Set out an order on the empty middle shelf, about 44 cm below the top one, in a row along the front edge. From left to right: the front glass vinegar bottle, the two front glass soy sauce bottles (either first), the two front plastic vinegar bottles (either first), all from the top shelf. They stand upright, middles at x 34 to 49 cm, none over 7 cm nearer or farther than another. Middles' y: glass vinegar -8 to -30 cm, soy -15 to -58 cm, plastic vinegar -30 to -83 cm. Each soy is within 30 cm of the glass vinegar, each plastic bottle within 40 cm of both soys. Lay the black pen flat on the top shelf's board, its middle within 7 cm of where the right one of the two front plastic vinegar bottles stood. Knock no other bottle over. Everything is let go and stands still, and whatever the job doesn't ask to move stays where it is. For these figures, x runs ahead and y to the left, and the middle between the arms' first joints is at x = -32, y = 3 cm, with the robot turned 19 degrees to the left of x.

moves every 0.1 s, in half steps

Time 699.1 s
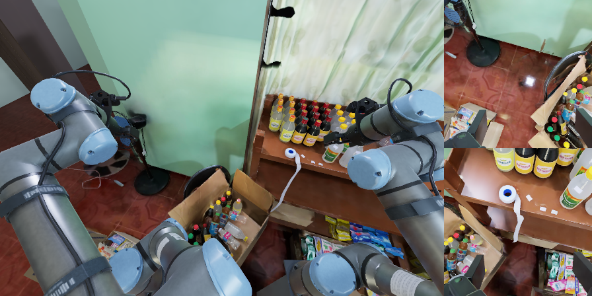C548 R613627368504588547600498495087 L415628374501588548600499499088

R497506518504502499470
R493514536506504500470
R487526570514506498471
R485534589516508499485
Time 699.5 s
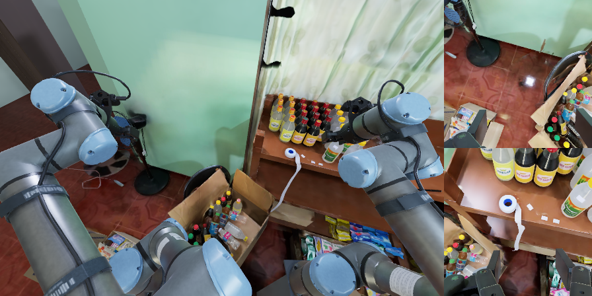C548 R612629374505586551600498493058 L415628374501588548600499499088

R479546621522510497500
R477552636527512498500
R473558648528512497500
R476556645528514497500
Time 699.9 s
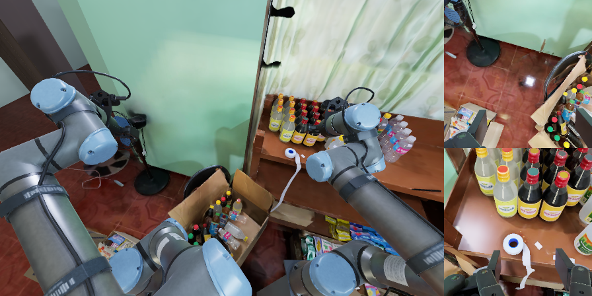C548 R608638398511576564599498486057 L415628374501588548600499499088

R475558647526514496500
R474558645528514495500
R477552630524512496500
R480544612522510497500
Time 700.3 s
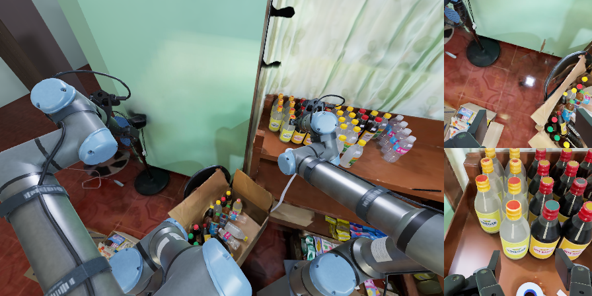C548 R603650427519563575597499476057 L415628374501588548600499499088

R485530583516508499500
R487522563513506500500
R494510532506502500500
R496504514
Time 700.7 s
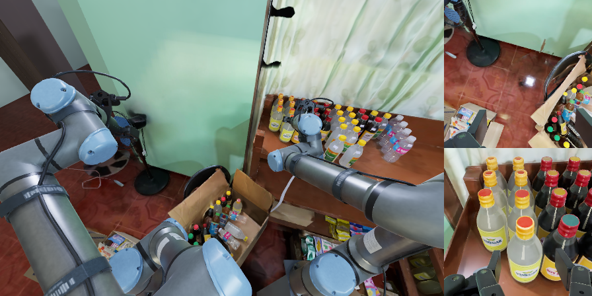C548 R602653437522557579596500473057 L415628374501588548600499499088

hold
hold
hold
R504508513
R509516529
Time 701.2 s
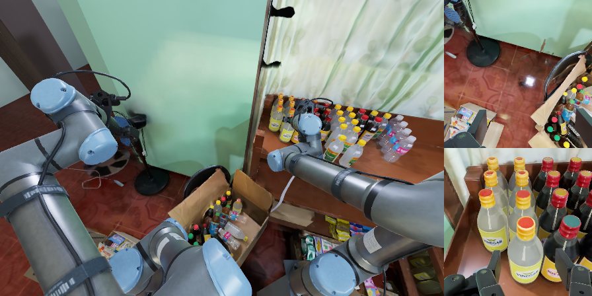C548 R602654438522557579596500473057 L415628374501588548600499499088

R517526545
R519530553
R519536559
R521536563
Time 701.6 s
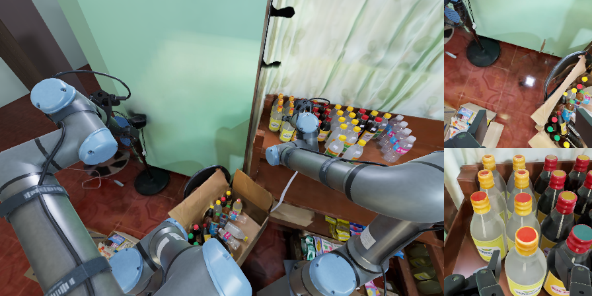C548 R605660448522557579596500473057 L415628374501588548600499499088

R517532558
R516526549
R511516532500500500460
R509512522500500500460
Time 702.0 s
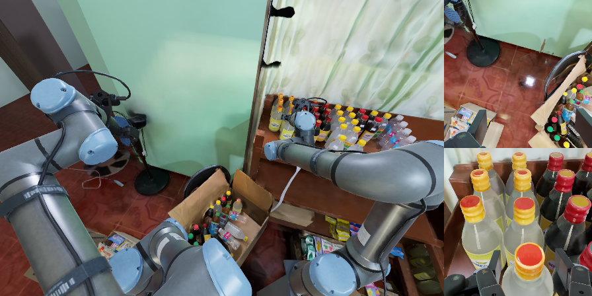C548 R607665456522557579596500473050 L415628374501588548600499499088

R504504511500500500460
R502502506500500500460
R503498501500500500471
R502498499500502500471
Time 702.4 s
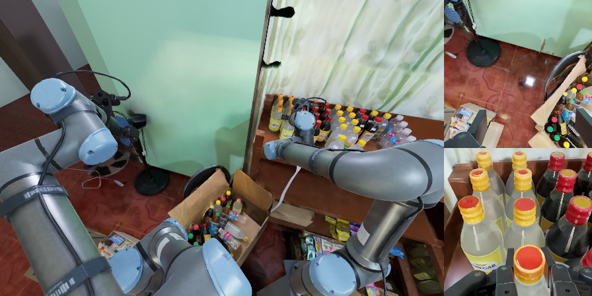C548 R607665457522557579596500474029 L415628374501588548600499499088

R502488499500502500471
R501480497
R497460484
R494446470
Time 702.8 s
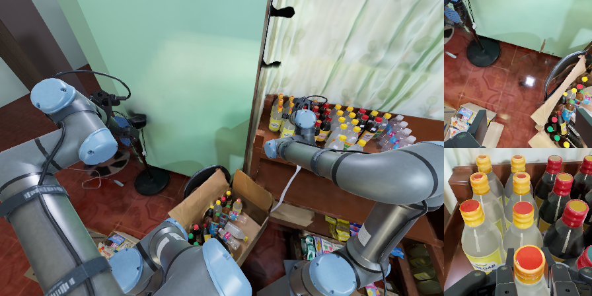C548 R607662455522558578596500473029 L415628374501588548600499499088

R492450431
R489466403
R502478371
R517478360
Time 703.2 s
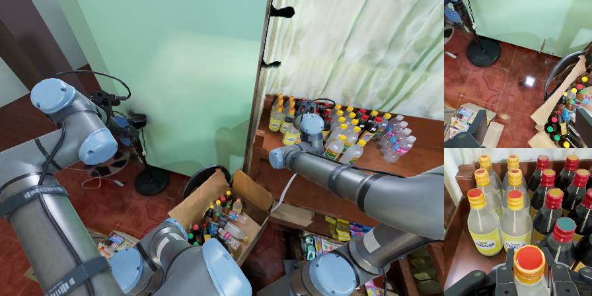C548 R607656437522558578596500473029 L415628374501588548600499499088

R551486359502496499490
R571492369
R592500377500494500490
R595500378
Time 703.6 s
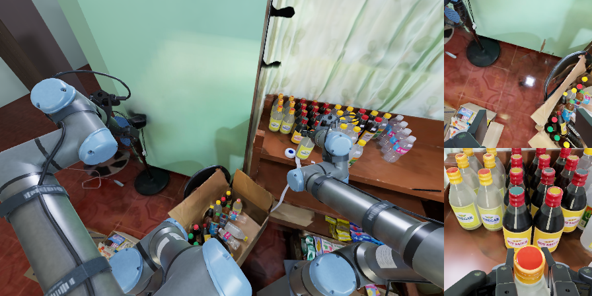C548 R620656412520558579597499476029 L415628374501588548600499499088

R597500380501494502490
R595502380
R590528388502494499490
R580556398
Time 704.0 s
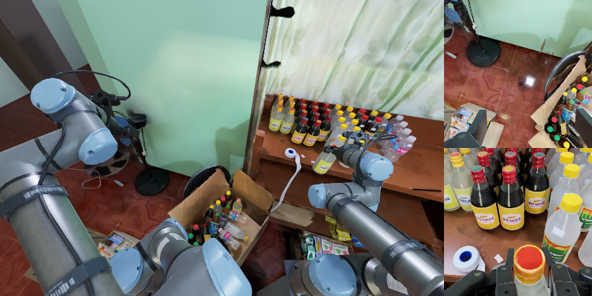C548 R637659391517558580598500479029 L415628374501588548600499499088

R550604435502496499490
R525630468501496502490
R506654494500494500490
R505652496
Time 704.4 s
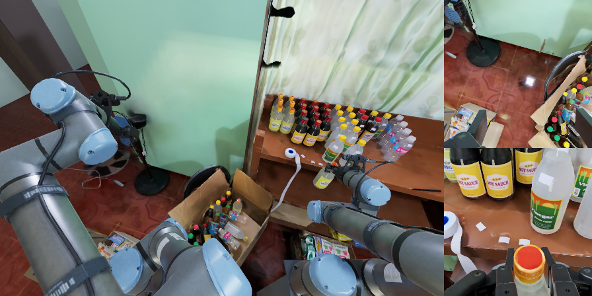C548 R642683384515557581598500482029 L415628374501588548600499499088

R501654497500496500490
R500652500500494500490
R500652500500494500490
R500654500
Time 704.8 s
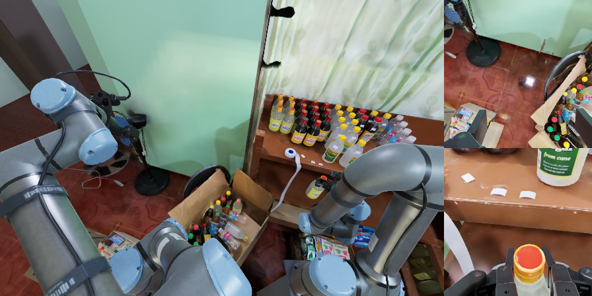C548 R641708384512557581599500485029 L415628374501588548600499499088

R502654499500496500490
R502654499
R502652506500494500490
R502652512
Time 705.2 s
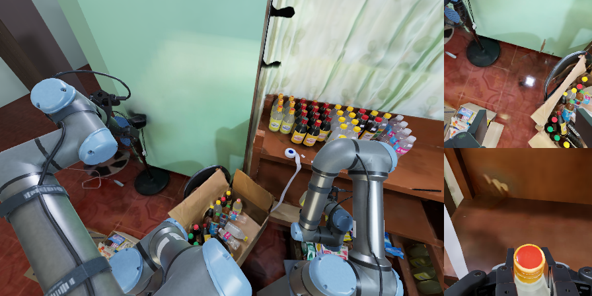C548 R641740385510557581599500488029 L415628374501588548600499499088

R507640546500494500490
R509630571
R515596609
R516576625
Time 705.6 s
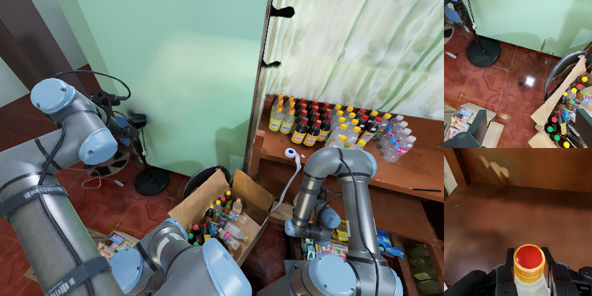C548 R643763399508558581600500490029 L415628374501588548600499499088

R517544627
R514532613
R509532579
R507536559
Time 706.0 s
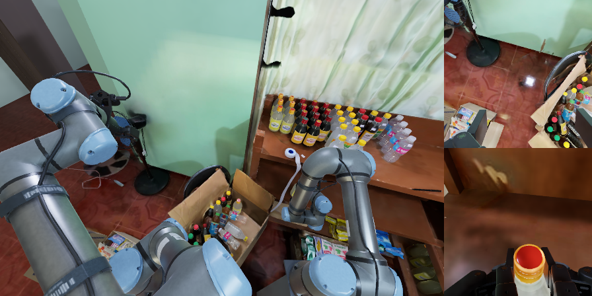C548 R646770418508557581600500490029 L415628374501588548600499499088

R502538527
R502530514
R501520504
R501510504
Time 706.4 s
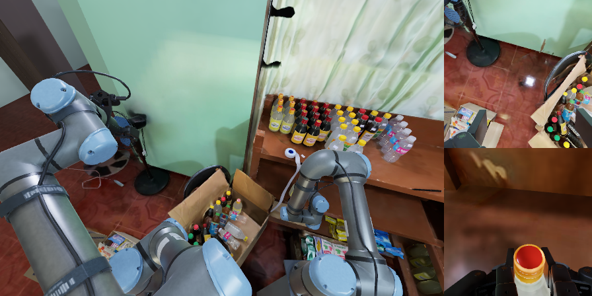C548 R646775421508558581600500490029 L415628374501588548600499499088

hold
hold
hold
hold
R500500500500500500529
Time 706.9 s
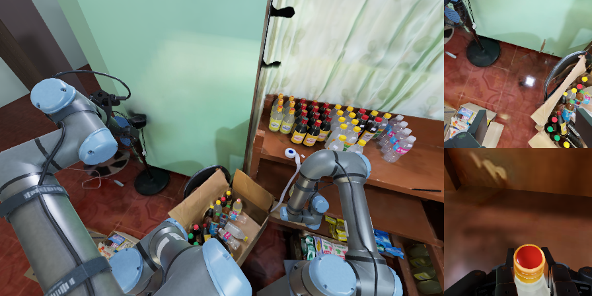C548 R646775421508557581600500490029 L415628374501588548600499499088

R500500500500500500529
R499498492500500500529
R499496485500500500522
R496486463500502500511
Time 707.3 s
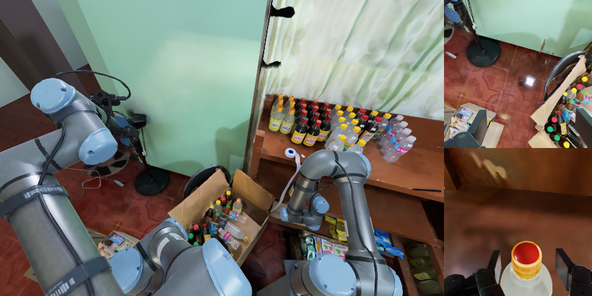C548 R646775420508557582600500490058 L415628374501588548600499499088

R495478447
R492464418500506500500
R491456402
R488430392500506500500
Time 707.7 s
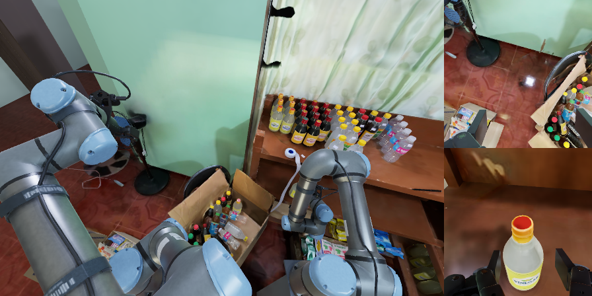C548 R644770406510558581599500488057 L415628374501588548600499499088

R488408394500506500500
R489378422500508500500
R489364449500508500500
R492350482502508499500
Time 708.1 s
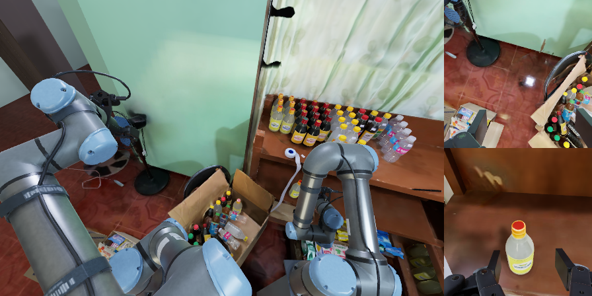C548 R642746390514558580598500483057 L415628374501588548600499499088

R492348494500508500500
R493346504500506500500
R493346504500506500500
R493348504502506499500
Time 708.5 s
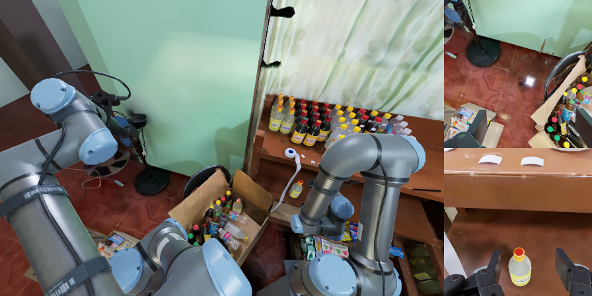C548 R641718390518558580598500478057 L415628374501588548600499499088

R491346505502508499500
R484352522500508500500
R479354538501508502500
R467370568501506502500
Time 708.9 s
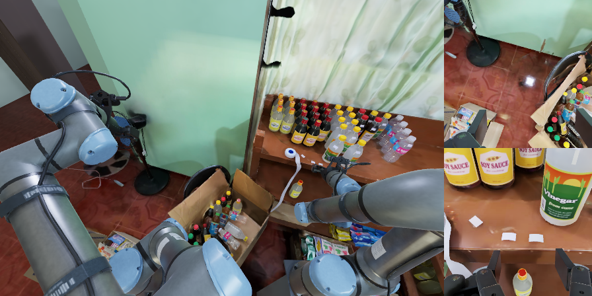C548 R638692395522558579596500473057 L415628374501588548600499499088

R460382585502506499500
R452402604502506499500
R450410609502508499500
R449416614500508500500
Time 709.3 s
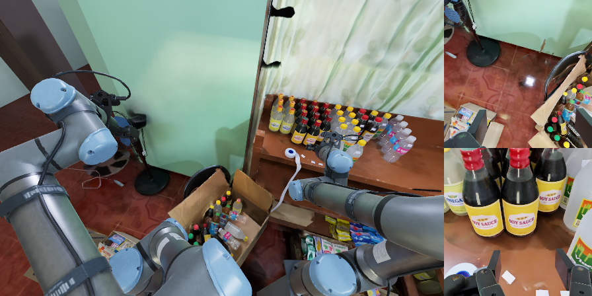C548 R629673414525557578595500469057 L415628374501588548600499499088

R447416614500506500500
R453426602500506500500
R459436587
R472454562498504501500
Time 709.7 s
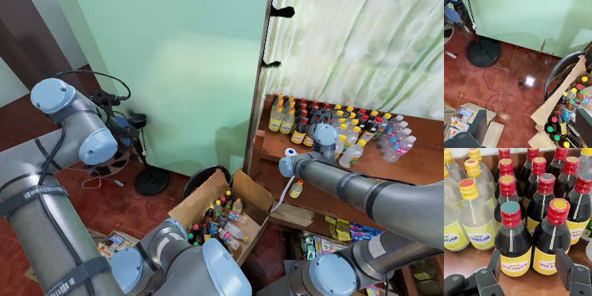C548 R621660432528557577594500466057 L415628374501588548600499499088

R478464549
R489484525
R495494510
hold
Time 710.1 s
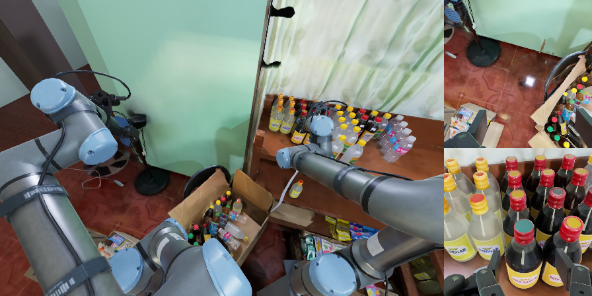C548 R619657437528558577594500465057 L415628374501588548600499499088

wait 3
R505508515
R511518532
R517530553
R522536560
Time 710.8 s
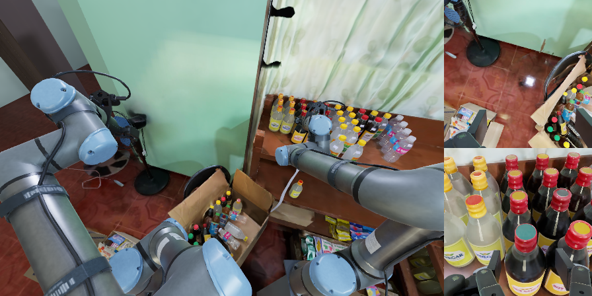C548 R621660443528558577594500465057 L415628374501588548600499499088

R522534560
R522530554
R514520537500502500460
R513516525500502500460
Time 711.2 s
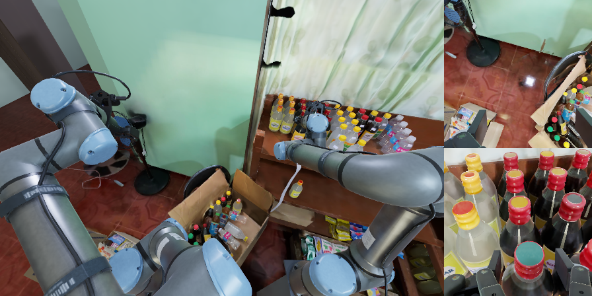C548 R624666452529558576594500465050 L415628374501588548600499499088

R506506511500500500460
R504502505500500500460
R501498502500500500471
R501498502500500500471
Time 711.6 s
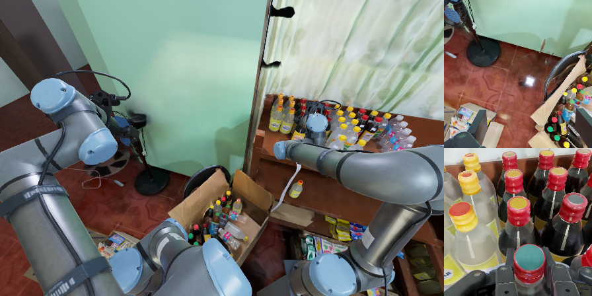C548 R625666453529558576594500465029 L415628374501588548600499499088

R501498502500500500471
hold
R500490500
R499480498
R496460482
